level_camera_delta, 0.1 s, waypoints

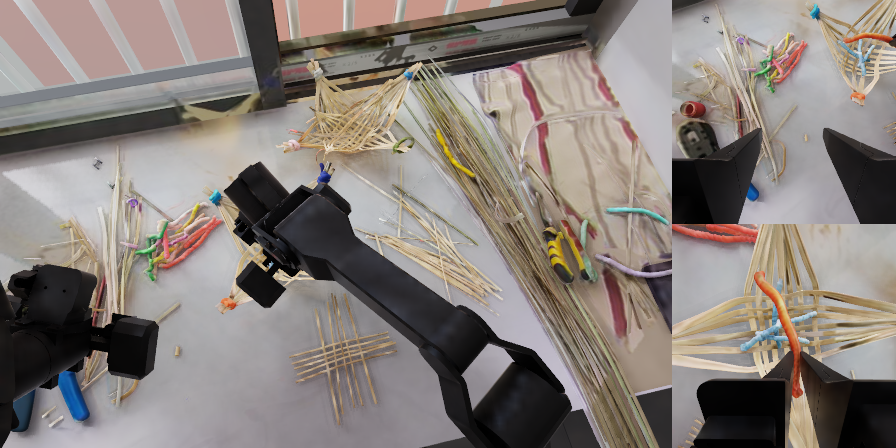R -68 672 250, -15 94 31, 64 -15 76, 4. L -290 584 120, 7 88 47, 99 1 -17, 56. Camera 753, 0 92 39, 100 0 0

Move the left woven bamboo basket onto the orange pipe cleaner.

R497517502500500501496 L500500500500500500499
